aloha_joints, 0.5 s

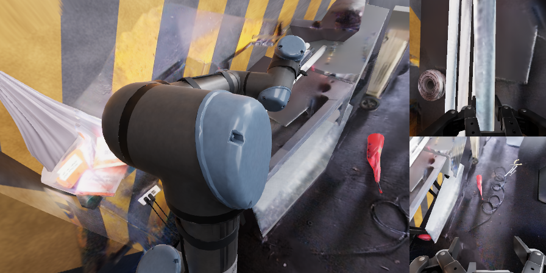R joints -72 -54 -113 -77 81 15, 376 -311 396, 46 -2 -89, 1 -100 3, 88. L joints -86 -113 -98 -44 107 19, 668 238 118, 22 30 -93, -19 -92 -35, 31. Camera 72 8 736, 44 48 -76, 49 -84 -24
[-1.505, -1.978, -1.711, -0.766, 1.868, 0.332, 0.36, -1.250, -0.938, -1.970, -1.349, 1.407, 0.261, 1.00]

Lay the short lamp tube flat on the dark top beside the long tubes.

[-1.483, -1.999, -1.739, -0.813, 1.846, 0.357, 0.01, -1.250, -0.938, -1.970, -1.349, 1.407, 0.261, 1.00]
